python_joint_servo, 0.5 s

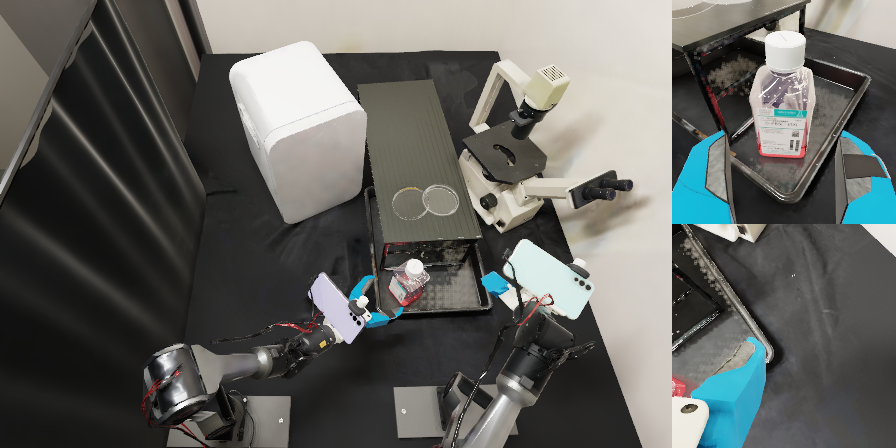R joints -39 43 -52 11 66 139, 215 -376 217, 55 -27 -79, -64 -74 -20, 61. L joints -61 87 -24 -14 -36 144, 248 -122 114, 53 -76 -38, -82 -58 1, 93. Camera -93 9 1052, 51 -1 -86, -4 -100 -1
right.servo_j([-0.684, 0.750, -0.901, 0.190, 1.146, 2.426])
right.gripper.move(0.061)
left.servo_j([-1.064, 1.522, -0.425, -0.246, -0.628, 2.512])
left.gripper.move(0.093)

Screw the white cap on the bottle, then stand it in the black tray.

right.gripper.move(0.062)
left.servo_j([-1.075, 1.508, -0.425, -0.284, -0.605, 2.544])
